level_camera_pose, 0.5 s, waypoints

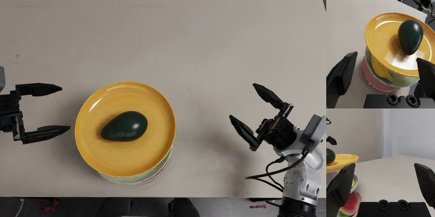R 161 467 196, -74 -35 58, 62 2 79, 81. L -187 441 174, 89 36 28, 34 -13 -93, 81. Camera 685, 0 93 37, 100 0 0
R540617299426465558562502579081 L453610294589536528534487407081

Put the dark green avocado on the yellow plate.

R540617299427465558562502579082 L441609296582529550553498415081
